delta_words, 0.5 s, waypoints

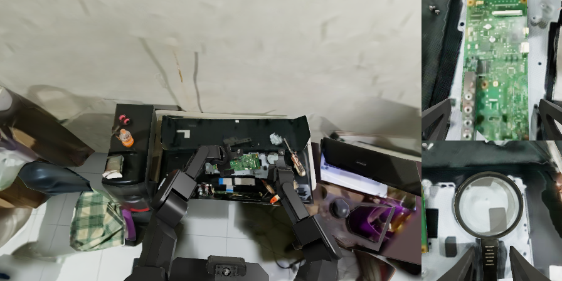R 315 1234 489, 3 85 53, 100 -1 -5, 38. L 104 1229 519, 51 85 13, 14 7 -99, 96. Camera 1254, 1 89 46, 100 -1 0

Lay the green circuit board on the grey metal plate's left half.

R left 4 up 46 near 33 tipnear 1 open 2 L left 29 up 44 near 11 tipnear 1 open 1
